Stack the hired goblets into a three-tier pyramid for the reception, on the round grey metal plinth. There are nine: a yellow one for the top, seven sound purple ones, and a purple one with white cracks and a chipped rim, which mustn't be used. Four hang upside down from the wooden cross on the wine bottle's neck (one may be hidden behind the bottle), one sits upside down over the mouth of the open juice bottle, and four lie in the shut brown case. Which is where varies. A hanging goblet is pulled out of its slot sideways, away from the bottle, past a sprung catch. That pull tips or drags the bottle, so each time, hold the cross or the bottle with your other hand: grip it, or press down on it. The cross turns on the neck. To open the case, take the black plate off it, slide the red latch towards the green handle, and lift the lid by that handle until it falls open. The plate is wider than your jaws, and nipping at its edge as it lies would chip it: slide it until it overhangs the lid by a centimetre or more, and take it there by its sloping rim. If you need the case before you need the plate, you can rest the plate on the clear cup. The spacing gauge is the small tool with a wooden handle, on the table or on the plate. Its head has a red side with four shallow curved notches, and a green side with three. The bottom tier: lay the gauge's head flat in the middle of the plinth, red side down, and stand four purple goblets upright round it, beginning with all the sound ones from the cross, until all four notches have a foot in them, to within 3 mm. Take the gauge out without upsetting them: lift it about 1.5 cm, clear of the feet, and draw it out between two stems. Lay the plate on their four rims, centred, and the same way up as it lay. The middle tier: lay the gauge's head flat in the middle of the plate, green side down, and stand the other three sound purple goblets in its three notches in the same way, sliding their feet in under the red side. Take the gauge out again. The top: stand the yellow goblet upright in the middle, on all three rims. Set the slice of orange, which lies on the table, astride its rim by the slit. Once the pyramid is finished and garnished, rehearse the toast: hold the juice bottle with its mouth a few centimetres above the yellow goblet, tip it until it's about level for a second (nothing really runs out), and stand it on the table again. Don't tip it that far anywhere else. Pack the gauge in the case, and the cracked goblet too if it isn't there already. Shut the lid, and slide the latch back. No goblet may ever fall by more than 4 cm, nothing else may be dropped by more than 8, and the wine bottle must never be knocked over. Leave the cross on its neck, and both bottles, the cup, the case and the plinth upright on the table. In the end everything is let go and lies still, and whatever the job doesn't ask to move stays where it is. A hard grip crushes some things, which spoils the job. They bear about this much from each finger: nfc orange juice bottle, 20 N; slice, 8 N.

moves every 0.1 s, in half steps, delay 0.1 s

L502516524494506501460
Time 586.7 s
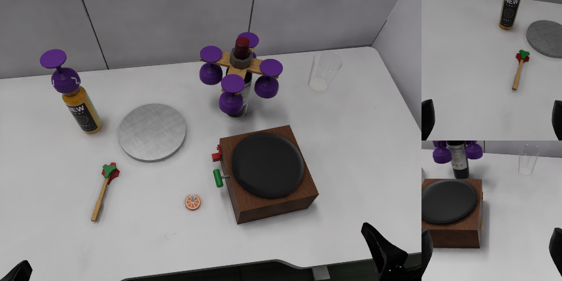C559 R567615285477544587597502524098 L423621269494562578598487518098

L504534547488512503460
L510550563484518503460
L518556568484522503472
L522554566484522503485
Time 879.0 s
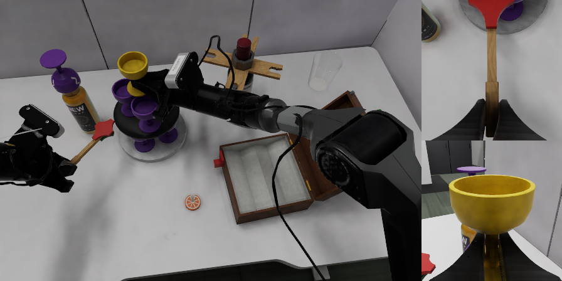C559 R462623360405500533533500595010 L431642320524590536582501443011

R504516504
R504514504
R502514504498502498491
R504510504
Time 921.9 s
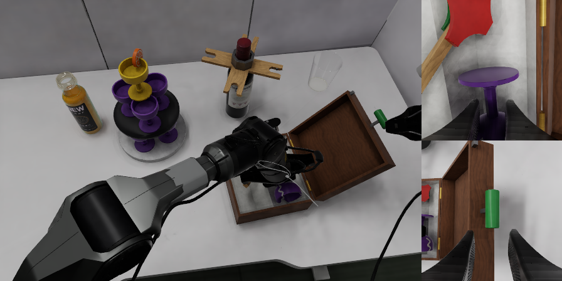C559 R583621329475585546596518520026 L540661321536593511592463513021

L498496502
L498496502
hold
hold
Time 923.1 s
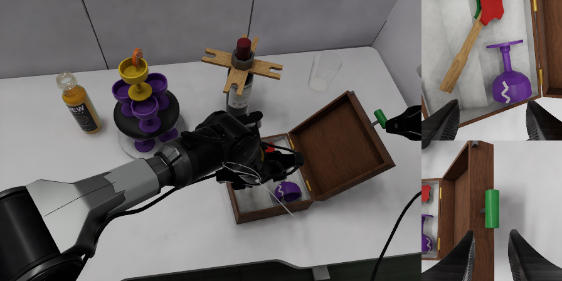C559 R583621329475585546596518520026 L528645314538591514592461505055

L445488507514504495506
L436494514518502498500
L424498517520502498500
L442496517518504498500
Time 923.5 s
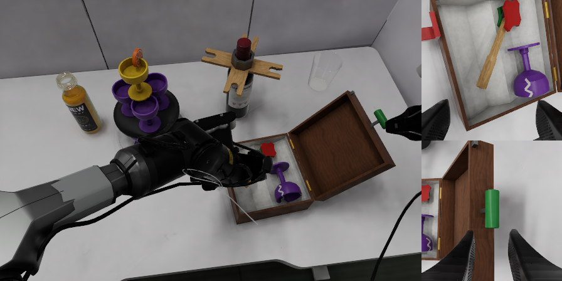C559 R583621329475585546596518520026 L515642314540589521591459499072

L440498525520502498500
L433502528522500500500
L425506529524500500500
L442504525518500500500
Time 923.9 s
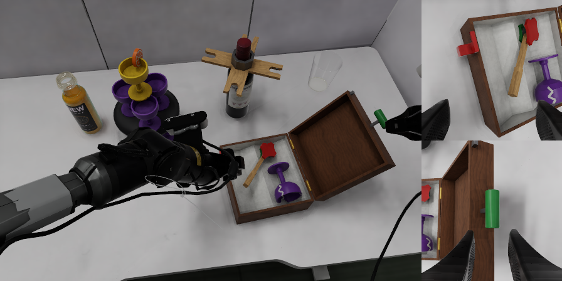C559 R583621329475585546596518520026 L503642317541586530591458496072

L441504527520500502500
L435504528522498502500
L425506529526498502500
L440504525522498502500
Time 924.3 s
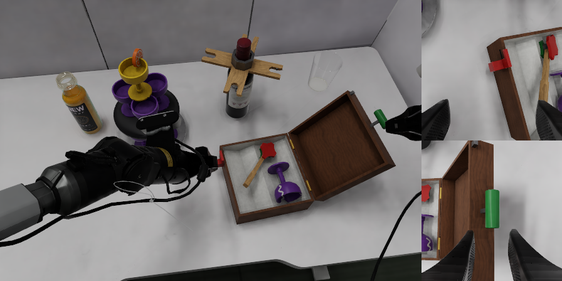C559 R583621329475585546596518520026 L492643321540583539591459493072

L439502527522498504500
L433502528524496506500
L423502529525498508500
L440502525522498506500
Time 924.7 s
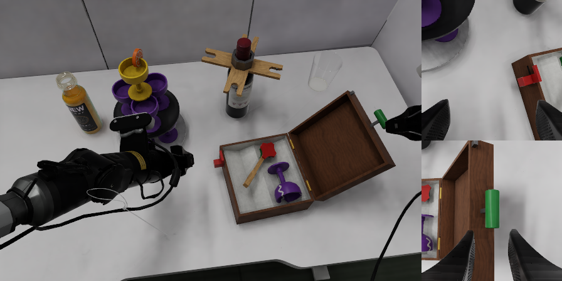C559 R583621329475585546596518520026 L482644324538579548592461492072

L440502525521498508500
L433500528525494508500
L423500529527494509500
L440498525523494508500
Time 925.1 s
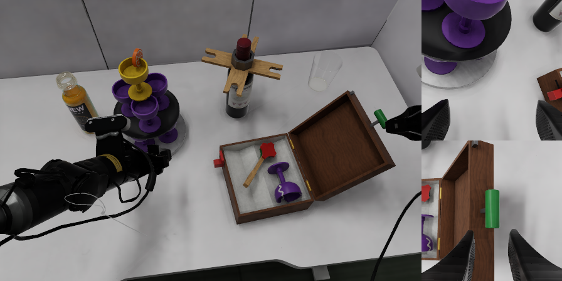C559 R583621329475585546596518520026 L469645328532574559594467490072

L440496525523496510500
L431496528525494512500
L421496531529492513500
L444496523521494510500
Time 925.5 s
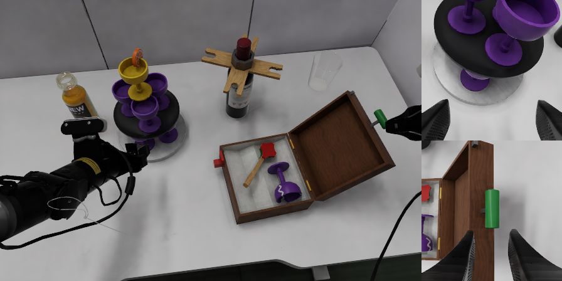C559 R583621329475585546596518520026 L457645332526567569596473491072

L445494525523496512500
L437496530525494516500
L429498534526492518500
L426502541526490518500
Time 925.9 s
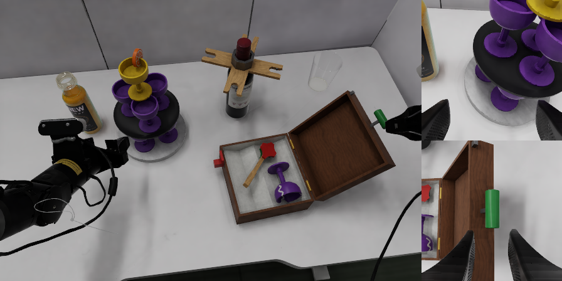C559 R583621329475585546596518520026 L448643336520560578597479492072

L426504545526490518500
L427504548524490518500
L437510551523492516500
L451514550521494516500
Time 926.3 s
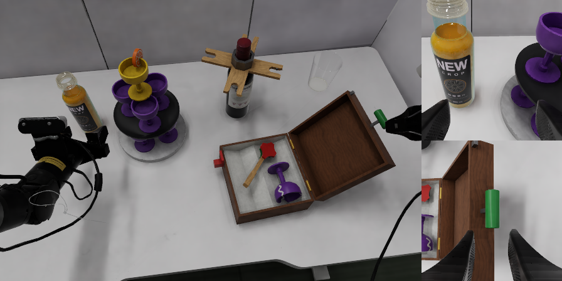C559 R583621329475585546596518520026 L434643343508548587599490496072

L461510549519496512500
L470504543517498510500
L479502534513498507500
L485506531509498507500
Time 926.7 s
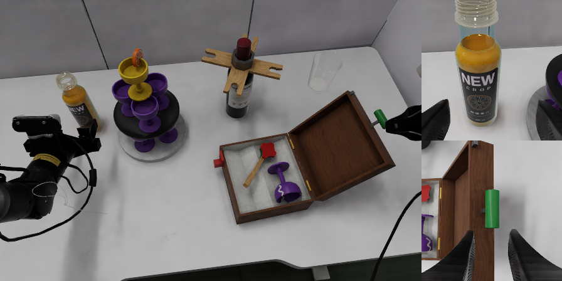C559 R583621329475585546596518520026 L427645349503540592600496499072

L489508527507500507500
L490510525506500505500
L490508523506498505500
L492508523506498503500
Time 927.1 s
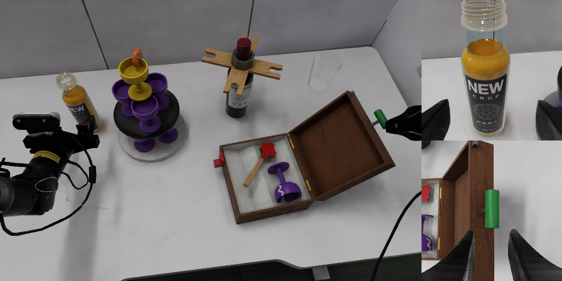C559 R583621329475585546596518520026 L425646352501537593600498500072

L492508523508500503500
L490508521506500503500
L492506517
L499504512
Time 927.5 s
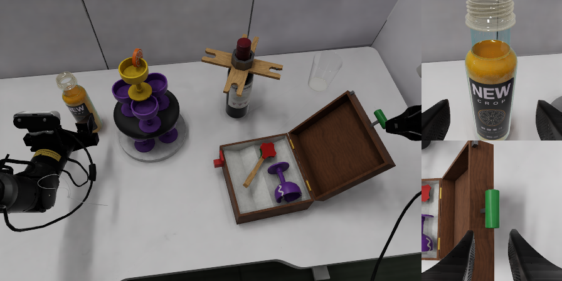C559 R583621329475585546596518520026 L424647355500535594600499500072

L501504510
L501504508
L501504508
L501502508
L501502506
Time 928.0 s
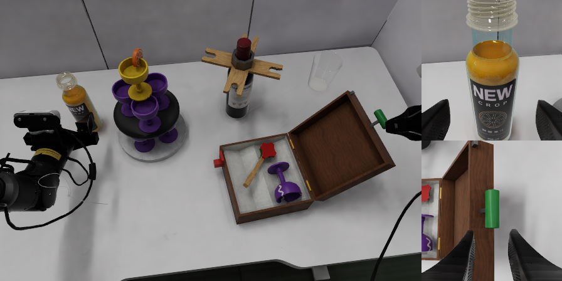C559 R583621329475585546596518520026 L424648355500535594600499500072

L502502504
hold
hold
hold
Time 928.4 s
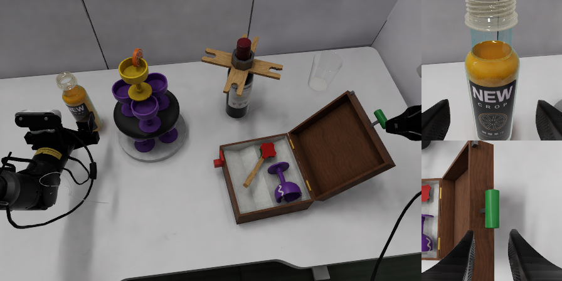C559 R583621329475585546596518520026 L424648356500534594600499500072

hold
R497514506 L499504516
R495528512 L497510532500498500500
R497524512 L499510528
R497524514 L498514526
R497520514 L498516524
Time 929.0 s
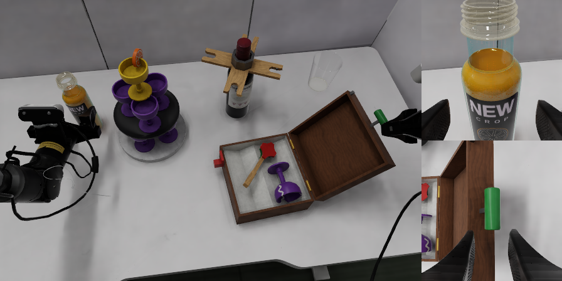C559 R582624329475586545596518519026 L424648360500533595600500500072

R497522514 L496518524
R499516512 L497514516
R499510510 L497514514
R499504508 L497512514
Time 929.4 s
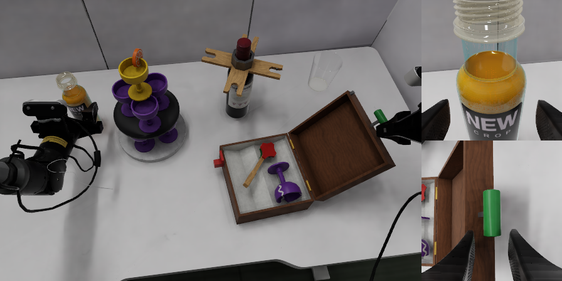C559 R582627330475586545596519519026 L424650364500533595600500500072

R499502506 L497514514
R501502506 L497512514
R502502504 L497514514
R502502504 L497512510
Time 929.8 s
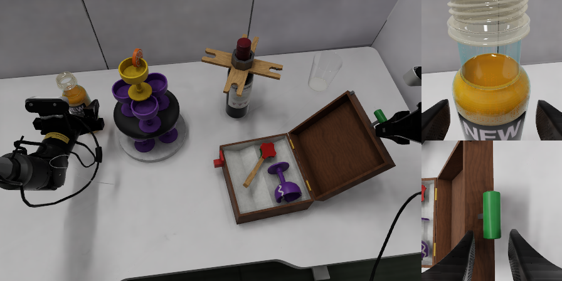C559 R582627331475586545596518519026 L424651367500533595600500500072

L496510504
L496508500
L496508498
L496506498
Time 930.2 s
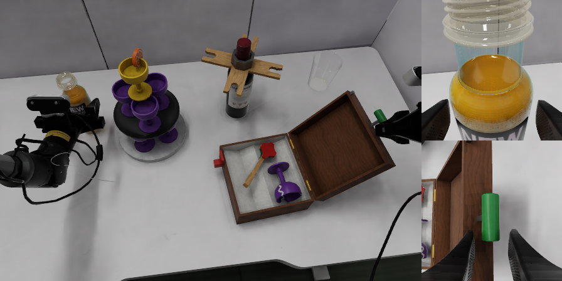C559 R582627331475585546596518519026 L424651368500533594600500500072

R500500500500500500495 L496506498496498500495
R500500500500500500495 L496506498498498500495
R500500500500500500494 L498502500500498500494
R500500500500500500494 L498500500500498500494
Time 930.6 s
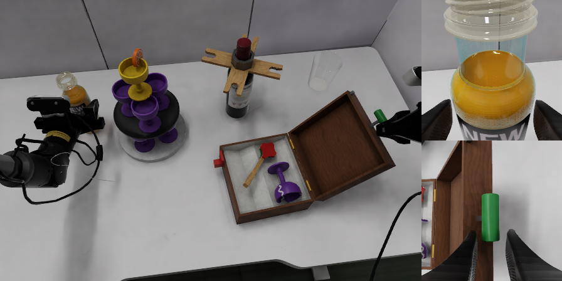C559 R582627331475585546596518519021 L423652368500534594600500500067

R500500500500500500494 L500500500500500500494
R500500500500500500494 L502500500500500500494
R500500500500500500494 L502500500500500500494
R500500500500502498494 L502500500500500500494
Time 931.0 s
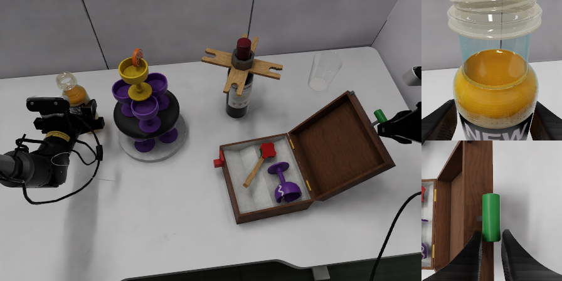C559 R582627331475585546596518520015 L423652368499534594600500501060

R500500500500502498495 L500500500500500500495
R500500500500502500495
R500500500500500500507
hold
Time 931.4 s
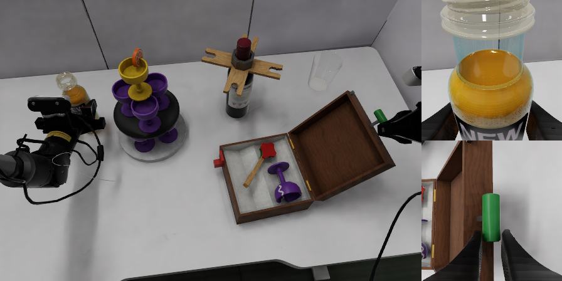C559 R582627331475585546596518520014 L424652368500534594600500501054

hold
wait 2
L500500500500500500495
L500500500500500500495
L500500500500500500495
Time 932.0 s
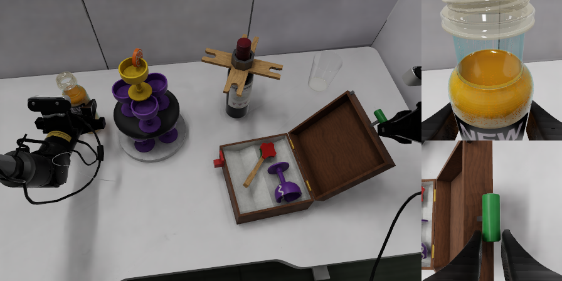C559 R582627331475585546596518520015 L424652368500534594600500501054

L500500500500500500507
hold
hold
hold
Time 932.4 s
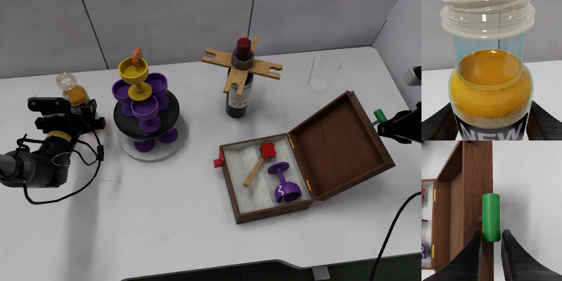C559 R582627331475585546596518520015 L424652368500534594600500501054

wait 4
R484486495500500498500 L502468500502504500500
R467472491501500494500 L502440500502508500500
R467470491 L502438500502508500500
R451464487500500496500 L510412503509510507500
R437460484500500496500 L517388508519510514500
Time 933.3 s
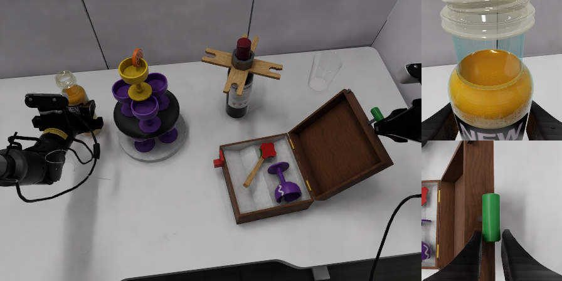C559 R578624331479586547597513520015 L424651367502540592600501498054

R435462484 L519386508521510516500
R429466482498500498500 L523382508524510524500
R425470481498500496500 L531382509525510530500
R433476484 L529390509524510528500
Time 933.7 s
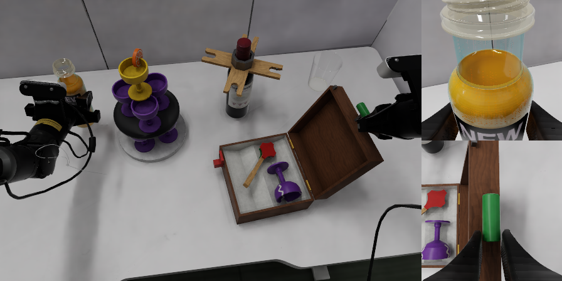C559 R568618329481586548597510520015 L426641366503537593599510493054

R431484482499502494500 L531392509525508530500
R427488481499502494500 L531394509527508533500
R437492484499502492500 L529402509525506530500
R437498484499502492500 L527406509525506530500
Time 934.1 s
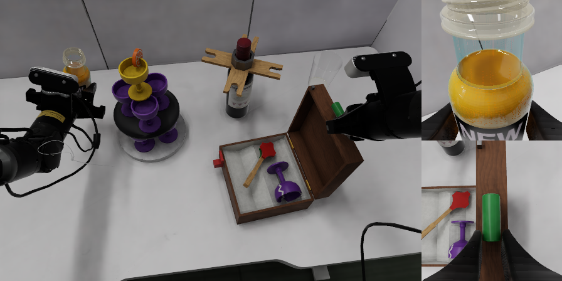C559 R555615326482585549597509521015 L431632366502533594595528488054

R433502484497502490500 L527406509527506533500
R443504487497502490500 L523412508526504528500
R443510487499504488500 L523412508527504531500
R439516486499504488500 L523410508529504533500
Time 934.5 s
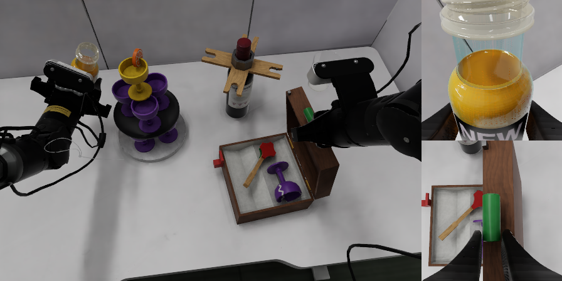C559 R543615324484586549598506521015 L435627367501530595588545485054

R447516489501504488500 L520412506530504529500
R447522489501504488500 L517408508529504531500
R443526489501504488500 L513408507529504533500
R451524491501504488500 L511410507530504529500
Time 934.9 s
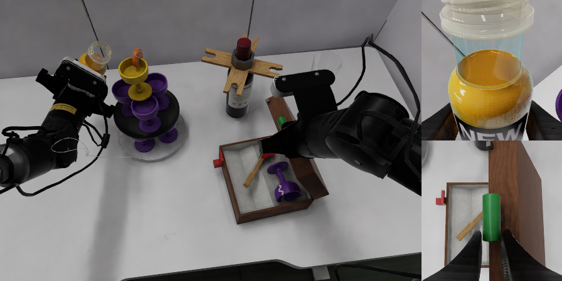C559 R531619321488586549598502521015 L438624367501526596578560483054

R453530492501504488500 L509414507529504531500
R451536491501504488500 L507416507529504531500
R456532494503504490500 L507420507528502529500
R456540494503504490500 L505420507529502531500
